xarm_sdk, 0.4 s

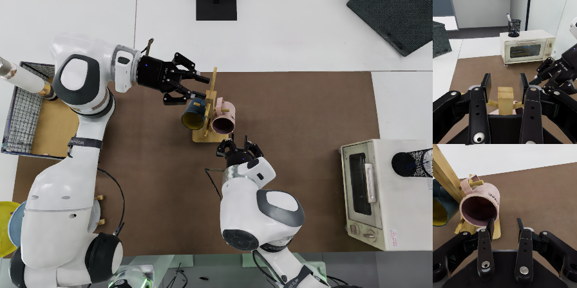R 595 -72 230, 71 -8 -70, -15 -99 -4, 40. L 708 37 372, -20 -96 -21, -98 20 1, 41. Camera 479 12 882, 15 -1 -99, -2 -100 1
right.set_servo_cartesian([594.7, -71.6, 229.7, -177.0, -45.9, -11.0])
right.set_gripper_position(385)
left.set_servo_cartesian([708.0, 37.0, 371.5, 178.4, -77.9, -100.2])
left.set_gripper_position(400)

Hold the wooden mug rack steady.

right.set_servo_cartesian([606.7, -54.7, 221.2, -177.3, -45.1, -11.0])
right.set_gripper_position(389)
left.set_servo_cartesian([707.9, 37.1, 371.5, 178.3, -78.0, -100.2])
left.set_gripper_position(399)
